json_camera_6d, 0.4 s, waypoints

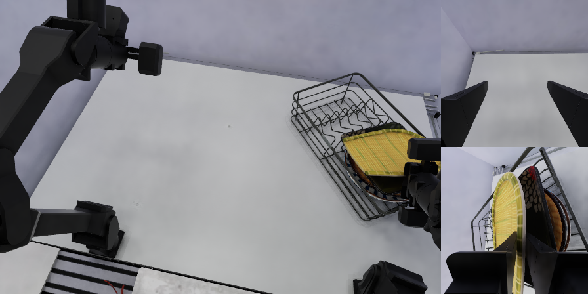R 430 58 642, 30 -24 92, 3 97 25, 6. L -201 -208 644, 15 -27 95, 98 18 -10, 86. Camera 709, 1 -55 -84
{"right": {"position": [0.430, 0.058, 0.642], "rotation": [0.954, 0.045, -0.296, 0.030, 0.969, 0.247], "gripper": 0.006}, "left": {"position": [-0.201, -0.208, 0.644], "rotation": [0.144, -0.945, -0.293, 0.979, 0.180, -0.099], "gripper": 0.086}}

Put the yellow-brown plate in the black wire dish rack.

{"right": {"position": [0.431, 0.068, 0.654], "rotation": [0.955, 0.043, -0.294, 0.028, 0.972, 0.232], "gripper": 0.000}, "left": {"position": [-0.201, -0.208, 0.644], "rotation": [0.144, -0.945, -0.294, 0.979, 0.180, -0.099], "gripper": 0.086}}
